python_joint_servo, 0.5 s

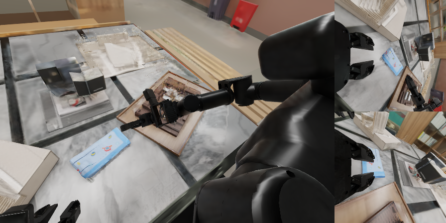R joints -51 -15 83 -89 -107 3 -38, 455 197 113, 48 61 -64, 21 -78 -59, 39. L joints 73 47 54 -115 43 16 -36, 265 500 149, 63 -30 -72, -44 -90 -1, 39. Camera 59 337 732, 46 -46 -75, -58 -80 13
right.servo_j([-0.897, -0.265, 1.452, -1.547, -1.869, 0.045, -0.656])
right.gripper.move(0.039)
left.servo_j([1.281, 0.821, 0.937, -2.012, 0.748, 0.274, -0.626])
left.gripper.move(0.039)

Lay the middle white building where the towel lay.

right.gripper.move(0.040)
left.servo_j([1.371, 0.830, 0.982, -2.016, 0.711, 0.217, -0.707])
left.gripper.move(0.040)
